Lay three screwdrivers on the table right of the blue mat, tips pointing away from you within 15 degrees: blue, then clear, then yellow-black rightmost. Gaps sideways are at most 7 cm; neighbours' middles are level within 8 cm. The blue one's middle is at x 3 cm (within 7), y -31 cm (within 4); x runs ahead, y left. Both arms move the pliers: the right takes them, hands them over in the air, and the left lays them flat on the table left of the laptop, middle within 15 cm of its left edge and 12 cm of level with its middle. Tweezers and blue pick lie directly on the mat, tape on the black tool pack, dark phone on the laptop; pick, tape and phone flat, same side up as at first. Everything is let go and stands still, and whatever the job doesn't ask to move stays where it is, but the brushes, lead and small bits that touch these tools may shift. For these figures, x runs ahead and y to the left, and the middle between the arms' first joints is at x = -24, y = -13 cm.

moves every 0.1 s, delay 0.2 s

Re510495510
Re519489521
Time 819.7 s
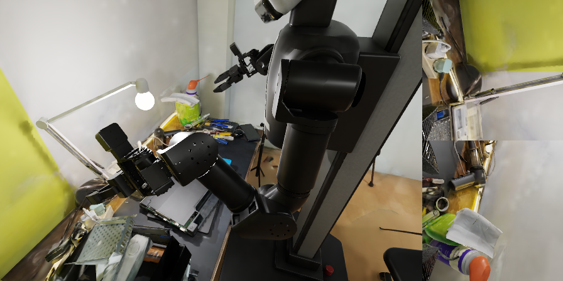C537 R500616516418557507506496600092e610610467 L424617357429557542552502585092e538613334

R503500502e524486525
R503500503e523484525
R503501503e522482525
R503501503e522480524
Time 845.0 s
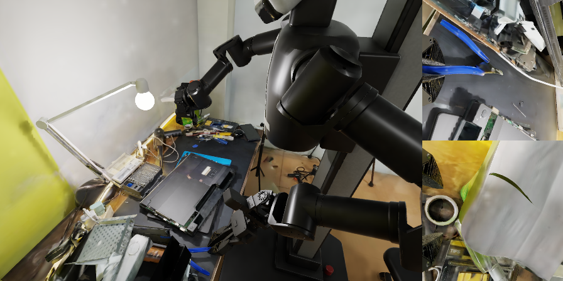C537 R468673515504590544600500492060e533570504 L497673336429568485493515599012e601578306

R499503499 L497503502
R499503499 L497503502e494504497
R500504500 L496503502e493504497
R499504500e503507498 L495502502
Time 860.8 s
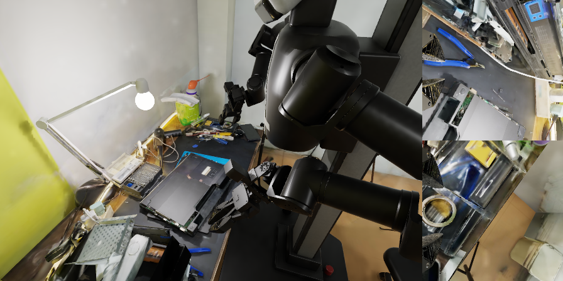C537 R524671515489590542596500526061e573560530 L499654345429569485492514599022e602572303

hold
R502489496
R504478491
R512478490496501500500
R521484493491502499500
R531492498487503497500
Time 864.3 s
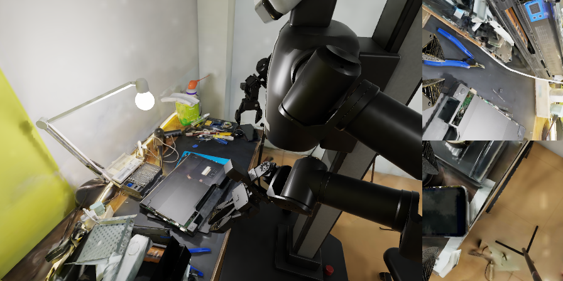C537 R553674513500600500598500520093e608544530 L499654345429569485492514599022e602572303

R501507498
R501507499
R502507499
R502506499
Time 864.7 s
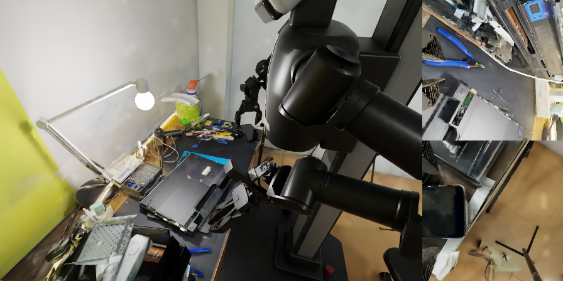C537 R552676513500600500598500520093e607545531 L499654345429569485492514599022e602572303

R502504499
R501502499
R501502499
R501501498
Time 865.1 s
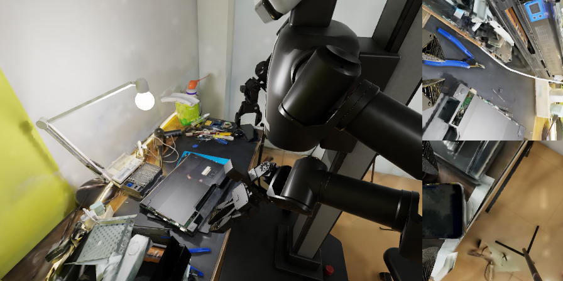C537 R553678513500600500598500520093e605546531 L499654345429569485492514599022e602572303

R502501499
hold
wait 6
R500500499500500500460
R499500499500500500460
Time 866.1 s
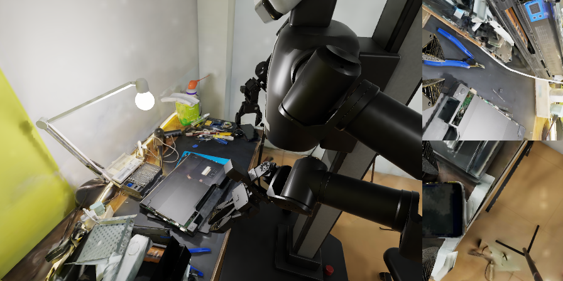C537 R553678512500600500598500520093e605546531 L499654345429569485492514599022e602572303

R499500500500500500460
R500500500500500500460
R500500500500500500460
R500500500500500500460
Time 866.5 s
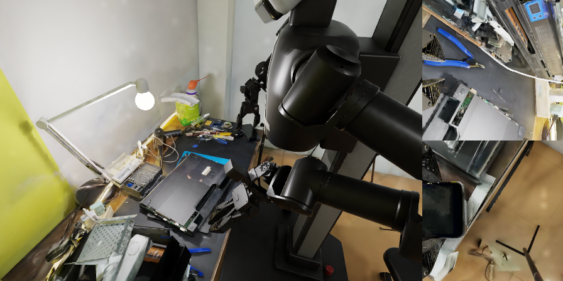C537 R553678512500600500598500520073e605546531 L499654345429569485492514599022e602572303

R501477501
R503455501
R497466504
R493487503
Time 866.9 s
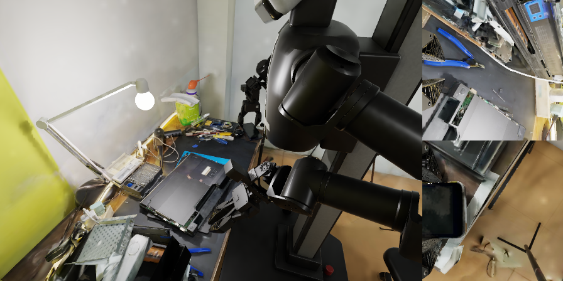C537 R555673512502600500598498520073e608544530 L499654345429569485492514599022e602572303

R497498501
R498498501
R498498502
R498499502
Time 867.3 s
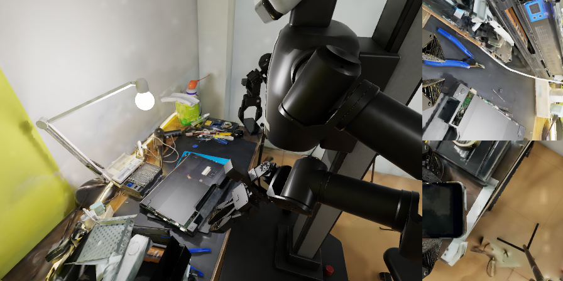C537 R554667512501600500598499520073e614542528 L499654345429569485492514599022e602572303

R498499502
R498499502
R498499502
R498499502
R498499501
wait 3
R492482487
R485466474
R477473467499498501490
R476489469499496501490
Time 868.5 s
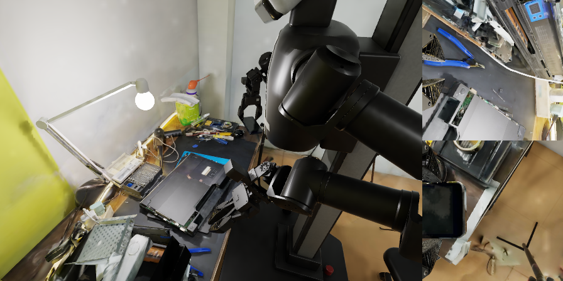C537 R553663510501600501598499519073e614542528 L499654345429569485492514599022e602572303

R476497468500495500490
R477499468500495500490
R478501467499494500490
R479502468499495500490
